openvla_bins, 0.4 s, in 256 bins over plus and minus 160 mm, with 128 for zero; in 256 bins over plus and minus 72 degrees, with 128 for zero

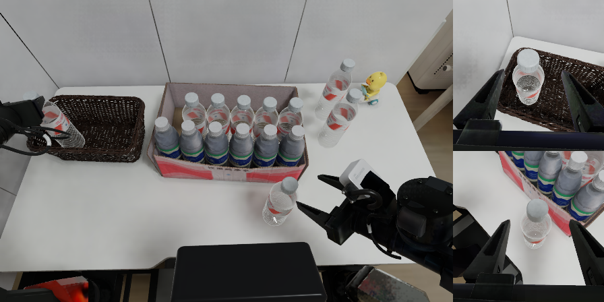R 157 74 482, -62 -28 73, 70 -62 35, 65. L -440 -106 580, -22 -51 83, 97 -21 12, 65. Camera 708, 0 -49 -87

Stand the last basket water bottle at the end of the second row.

128 128 128 128 128 128 183 119 117 158 128 128 127 172
